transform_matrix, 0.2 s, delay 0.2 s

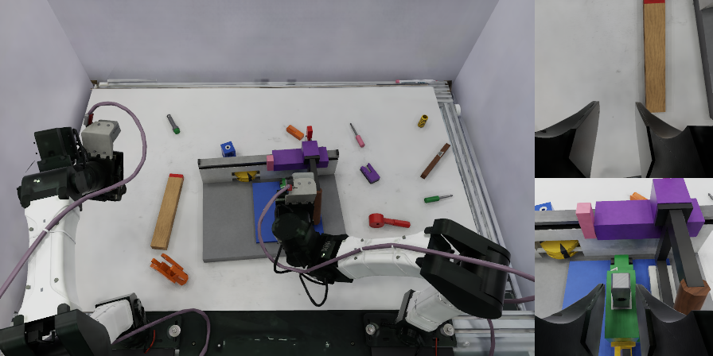R 279 -46 139, 98 5 -19, 5 -100 -2, 29. L 271 345 201, 64 -10 -76, -15 -99 0, 35. Camera -168 9 954, 52 0 -86, -1 -100 0
right matrix: 0.192 0.051 0.980 0.279 -0.011 -0.998 0.054 -0.046 0.981 -0.021 -0.191 0.139; gripper: 0.029
left matrix: 0.754 -0.155 0.639 0.271 -0.119 -0.988 -0.098 0.345 0.646 -0.002 -0.763 0.201; gripper: 0.035

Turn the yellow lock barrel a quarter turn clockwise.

right matrix: 0.194 0.052 0.980 0.278 -0.021 -0.998 0.057 -0.044 0.981 -0.032 -0.192 0.138; gripper: 0.032
left matrix: 0.755 -0.154 0.637 0.271 -0.118 -0.988 -0.098 0.345 0.645 -0.001 -0.764 0.201
